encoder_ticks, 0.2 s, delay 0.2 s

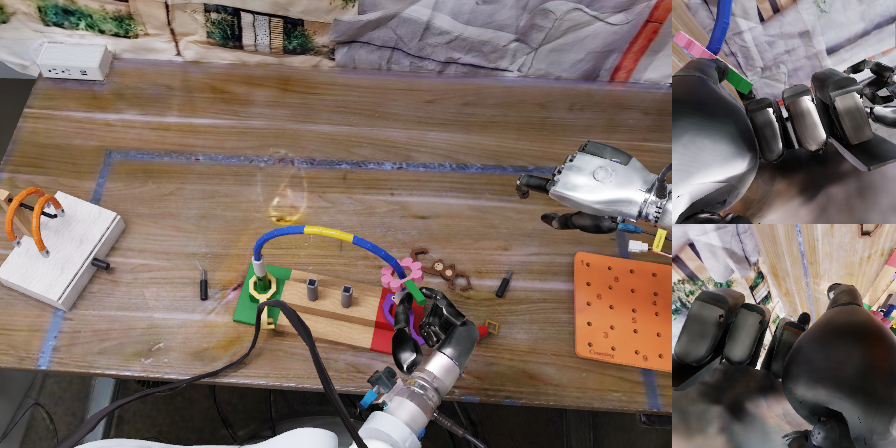R joints -48 -76 6 -91 -26 61 9, 510 -275 327, 30 33 -89, -54 -71 -45, 32, tips -2 -141 244, -2 -183 244, 9 -146 145, 33 -145 138, 48 -147 128. L joints 37 21 80 -129 153 -34 -57, 413 -118 216, 92 39 -7, 40 -91 13, 10, tips -33 159 228, -33 177 228, -13 155 133, 7 158 128, 24 168 121. Camera -8 -32 1105, 51 4 -86, 8 -100 0
1504,1183,2114,1017,1748,2747,2145,32,-2,-141,244,-2,-183,244,9,-146,145,33,-145,138,48,-147,128,2469,2286,2955,580,3793,1660,1394,10,-33,159,228,-33,177,228,-13,155,133,7,158,128,24,168,121

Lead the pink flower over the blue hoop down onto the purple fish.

1504,1183,2114,1017,1748,2747,2145,34,-1,-141,244,-1,-183,244,9,-146,145,33,-145,138,48,-147,128,2468,2194,2980,685,3828,1579,1332,0,-33,159,228,-33,177,228,-13,155,133,7,158,128,24,168,121
